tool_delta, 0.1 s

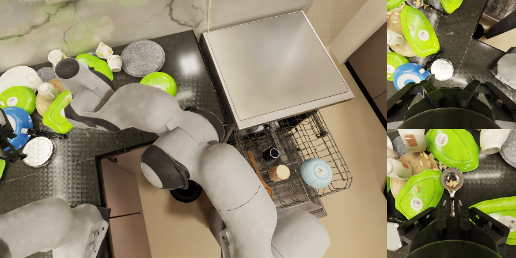R -439 838 432, -21 96 18, 95 16 26, 31. L -611 716 189, 1 100 1, 61 1 -80, 85. Camera 901, 0 94 33, 100 0 0

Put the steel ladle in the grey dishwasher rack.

R504499515500502498500 L500500500500500500500
